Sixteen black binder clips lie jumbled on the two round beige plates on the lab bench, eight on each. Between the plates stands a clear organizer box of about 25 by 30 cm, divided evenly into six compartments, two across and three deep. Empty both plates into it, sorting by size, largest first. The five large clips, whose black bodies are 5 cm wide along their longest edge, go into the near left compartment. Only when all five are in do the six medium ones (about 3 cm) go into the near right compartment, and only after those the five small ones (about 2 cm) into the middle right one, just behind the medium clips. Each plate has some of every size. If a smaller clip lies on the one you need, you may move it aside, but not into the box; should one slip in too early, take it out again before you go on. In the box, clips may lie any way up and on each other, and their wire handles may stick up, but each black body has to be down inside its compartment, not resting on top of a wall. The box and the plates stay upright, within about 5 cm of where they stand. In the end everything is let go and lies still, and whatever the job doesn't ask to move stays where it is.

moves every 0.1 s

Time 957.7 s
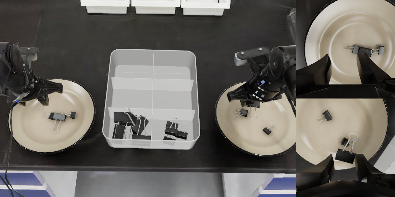C558 R565689366495597523402500478033 L431690367504599516400503502036

R434493490502508508500 L534511474494524498500
R419489488503511511500 L529515479494519498500
R414488488503512512500 L520517487494512499500
R414487488503513512500 L511516493495505499500
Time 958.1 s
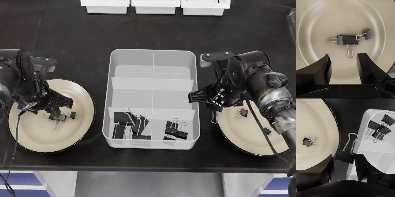C558 R540687363490596526401493488033 L438694362508599510402506521036

R415485490503512512500 L507517495495502500500
R431497493502511511500 L506517496496501500500
R446510495501509509500 L506516497497501500500
R470520500501505505500 L506515497497501500500
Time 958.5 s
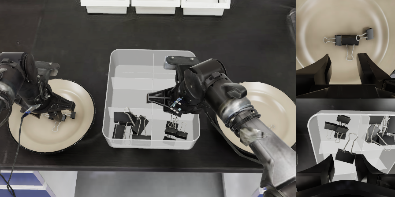C558 R517687360483594529401483499033 L438698361508600506402506521036

R486524503502503503500 L506516498497501500500
R496525504 L506517497497501500500
R498525504 L506516498
R498524504 L506516498
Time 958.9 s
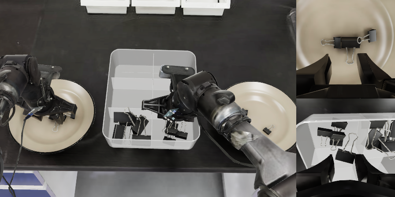C558 R515696360483594530402482501033 L439702361508600504402506521036

R498524504 L506516498
R498524503 L506513497
R498524503 L506509497
R498515503 L505506496
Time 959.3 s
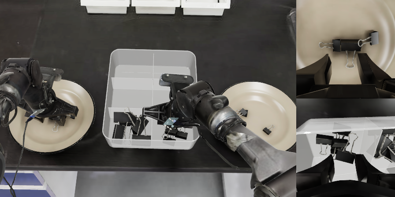C558 R515704361483594530402482501033 L439704361507600504403506521036

R498506503 L505505496
R498500503 L505505496
R498499502 L505505496
R498499502 L504504497
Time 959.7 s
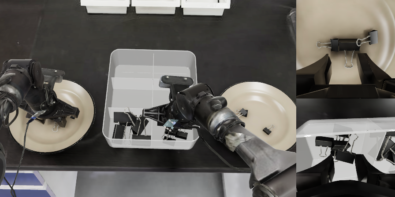C558 R515705361483594531402482501033 L439705361507600504403506522036

R499499502 L503502499
hold
hold
hold
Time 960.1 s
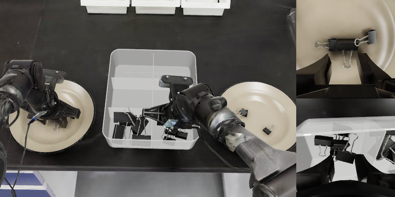C558 R515705361483593531402481501033 L440705360508600503403507522036

hold
R500499500500500500514 L500502500500500500495
R499499500500500500510 L500504500500500500495
L500504500500500500493
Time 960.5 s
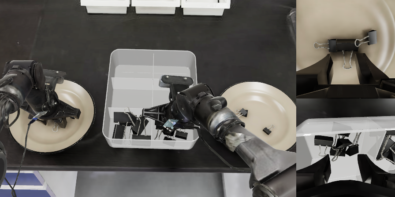C558 R515705361483593531402481501044 L440706361508600504403507522030

L500503500500500500493
R500487500 L500502499500500500493
R500476500 L500502499499500500493
R505458499499502500500 L500502499499500500493
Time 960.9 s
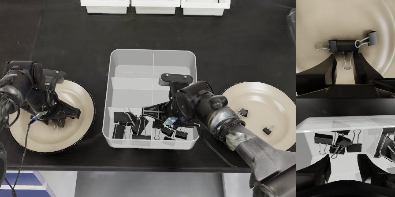C558 R515703361483593531402481501043 L440706361508600504403506522021

R510443499499504500500 L500502498499500500493
R537454502496516499500 L500502498499500500493
R565472506494527498500 L500502499499500500494
R587491510493537496500 L500494499500500500495
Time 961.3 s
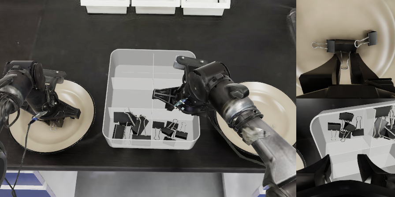C558 R525689362488594531403482518043 L440706361508600504403506522012

R596501510493540495500 L500486499500500500495
R596506508494541495500 L500471499504500499495
R595506507495541495500 L500456500508500499495
R589505505497539495500 L505443502512500499506
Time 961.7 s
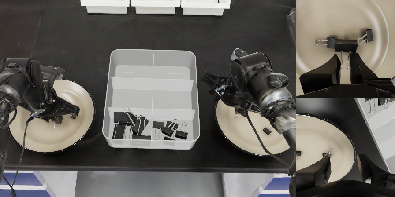C558 R555690366505596528421487560043 L441699361508599508403506522011

R583505504498536494500 L509440501513499499500
R568505501498529495500 L516451500510499499500
R556505500498523495500 L519461500507499499500
R536506498498514496500 L513475501505500499500
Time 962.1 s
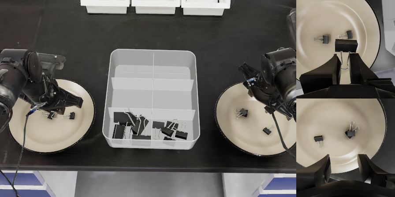C558 R573690367516595525441488580043 L445687360510598515403506523011

R521505497497507496500 L506482503504500500500
R512504496497503497500 L500486504504499500500
R509504496497502497500 L499487504504499500500
R509504496497502497500 L499487504504499500500
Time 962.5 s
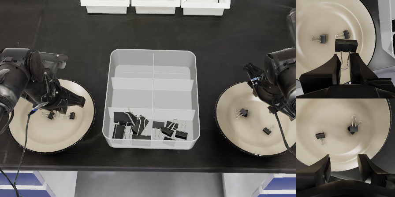C558 R576690367518595525445489583043 L447685359510598516403506523011

R509504496497502497500 L499488505504499500500
R508503496497501498500 L499490504
R506502497 L499494503
R504500499 L499497502
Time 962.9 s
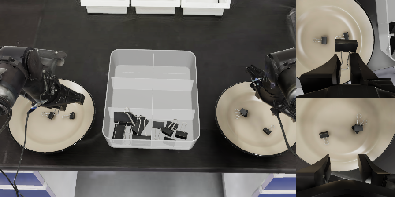C558 R578691366520596522446492584043 L447683360511598518403506522011

L499498502
L499499502
hold
hold
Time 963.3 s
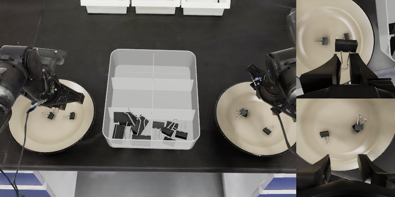C558 R578691366520596522446492584043 L447683360510598519403506522011

hold
R498502489497497497495 L511500500
R497503478494493493495 L522499500500499499500
R496509468490490491493 L546499499500497497500
R494511463489488489494 L563501498500496496500
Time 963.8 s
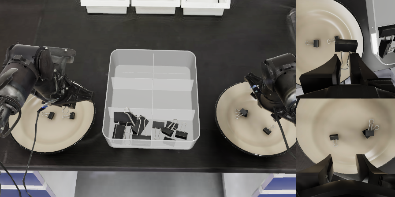C558 R579693360525595517441501581035 L456681360511597521402507521011

R496513473492491492500 L577503497500495495500
R500514484494494495500 L583503498500495495500
R501512494497497498500 L585502499502494494500
R502512497498498499500 L585501499503494493500
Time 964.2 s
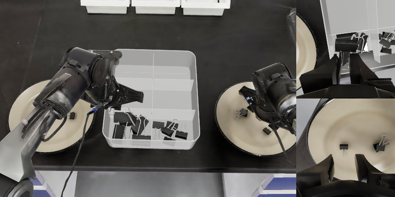C558 R578696355528595513436509577033 L484681359516596523402513516011

R503514499 L584500498505494492500
R504516499 L584498500507494490500
R505517499 L582500501507494490500
R505517498 L582502502505494490500
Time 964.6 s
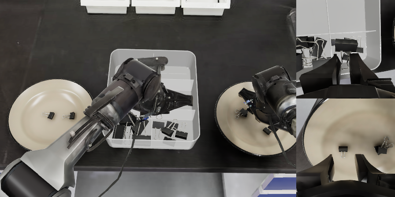C558 R578699356528595513436509576033 L509682356523593528403520511011

R504516498 L560521503503496493500
R504516498 L538540502501497496500
R504516499 L517547504498498502500
R505516499 L506546507497499504500
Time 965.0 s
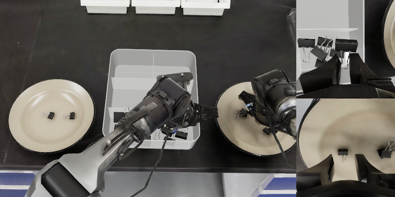C558 R579703356528595513436509576033 L526698355524593526403523507011

R504512498 L501534506497500504500
R503509497 L500522504498500503500
R502506496 L499506504
R501506496 L499496504
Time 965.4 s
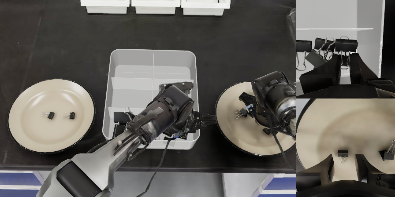C558 R580705356528595513435509576033 L526707356520595523402520505011

R501505496 L498493503
R501505496 L498493502
R501504497 L498493502
R500503498 L498493502
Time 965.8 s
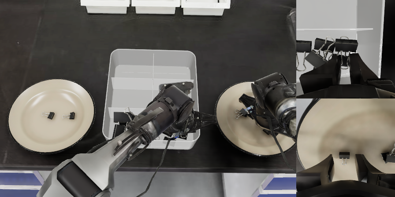C558 R580706355529595512435510576033 L526707356520595523402520505011

L498493502
L499494502
L499494501
L500495501
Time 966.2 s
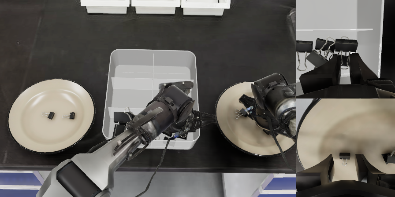C558 R580706355529595512435510576033 L526706356520595524402520506011

L500496501
hold
hold
hold
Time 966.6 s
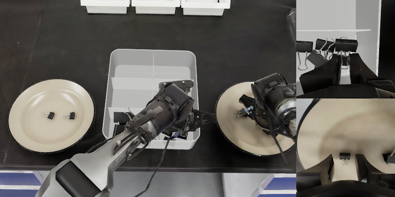C558 R580706355529595512436510576033 L526706356521595524402520506011

R500502500500500500495 L500501500500500500514
R500504501500500500495 L500501500500500500513
R500504501500500500493 L500500500500500500507
R500503500500500500493
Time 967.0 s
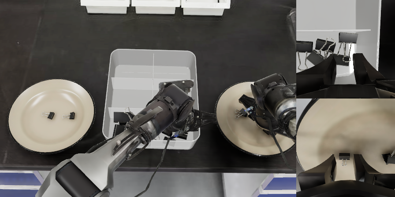C558 R581706356529595512435510576025 L526706356521595524402520506023

R500502500499500500493
R500502499499500500493
R499492499499500501493 L500489500502500499500
R498482500499499501493 L500477499503500498500
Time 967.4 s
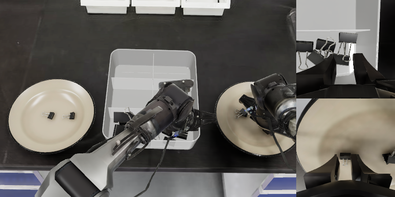C558 R581706356529595512435510576017 L526704356521595525402520506023

R480472508499486502493 L499456500506500495500
R463465515498473504495 L498440500508500493500
R447466521499461504495 L476444501504495496500
R437471523500455504507 L455454502500491499500
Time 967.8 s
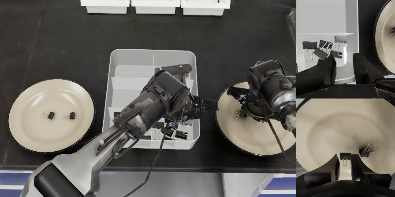C558 R570697362521596518416508554017 L523685356526591531404526506023

R444480519500460503500 L431480505496486503500
R454484516501467502500 L417498507494483505500
R471488509501480502500 L412509507493481506500
R485490505501490502500 L412511508493481507500
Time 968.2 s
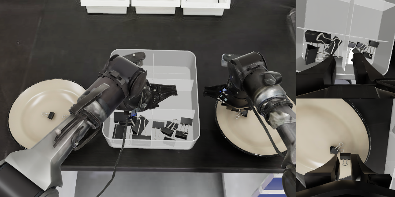C558 R558695366513597522403508523017 L496681358515594530403520486023

R492492503501496502500 L412510508493481506500
R494492502501498502500 L412511507493481507500
R494492502502499503500 L410513504492481507500
R494491502502499503500 L409515503492481507500
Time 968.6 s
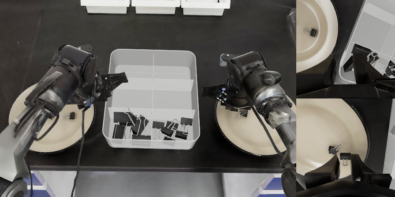C558 R557695366512597522403508521017 L467680363503596527407513465023

R495492502 L410520502493482507500
R496492502 L411524501493482507500
R498493502 L418526501493484506500
R499495501 L425526502494485506500
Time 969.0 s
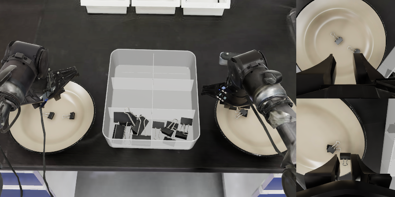C558 R556694367511597523402506521017 L438683365492597523417506445023

R499497501 L440525502495488505500
L452526501495491504500
L472523500495495503500
L486520499496498502500
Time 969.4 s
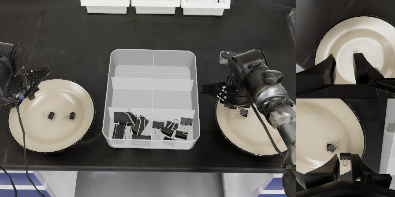C558 R556693367511597524402505521017 L424686366487597521422503437023

L495517499496500501500
L497516499496500501500
L498516499496500501500
L499516499496500501500
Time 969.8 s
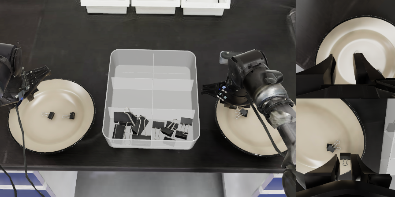C558 R556693367511597524402505521017 L424687366486597520423502437023

L499513499497500501500
L499508499
L499504499
hold
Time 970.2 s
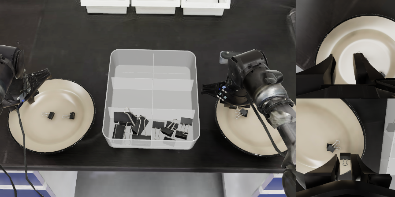C558 R556693367511597524402505521017 L423689366486597518422500437023

hold
hold
hold
R488497505502496501500 L507501501501494500516
R477495510503492503500 L515502501502488501516
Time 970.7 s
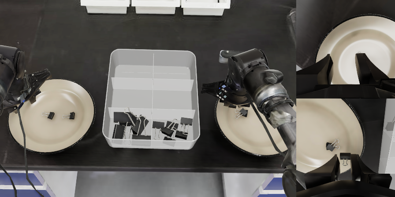C558 R555692368509596525402504520017 L424690366484597518425500434035

R454492520507485506500 L530504502504478501508
R436491527509479508500 L541505503506471502500
R423490532514474509500 L538511503506471502500
R417487535518473510500 L529515503505474502500
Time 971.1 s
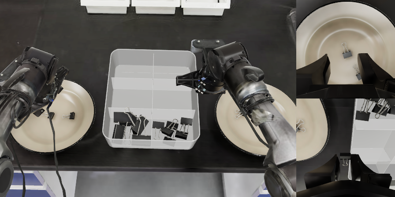C558 R535688378494593537400495496017 L436694367478596519446504416039

R428498531516477509500 L512518503502484502500
R440509527512482507500 L501518502499491502500
R464524518505489503500 L495517503498497502500
R483531512499495501500 L493516504498499501500
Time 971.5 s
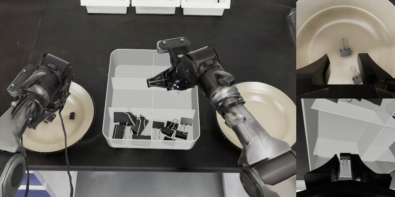C558 R518695385482589542403492476017 L438702367474596514455501411039

R493533508 L493513504
R496531506499500501500 L492511504
R497526505 L493505502
R496524506 L495502500
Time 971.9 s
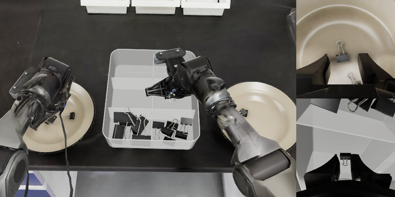C558 R517707385483591538403493476017 L437706369475596515455502411039

R496513505502500502500 L496499498
R496504505502500502500 L496499498
R497497504503500502500 L496499498
R496494504503500503500 L495499498
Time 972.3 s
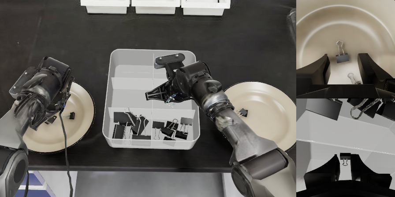C558 R517711385484591538403493476017 L437706369475596515455502411039

R496493504503500503500 L496499498
R496491504503500502500 L497499498
R497492504503500502500 L498499498
R498492503
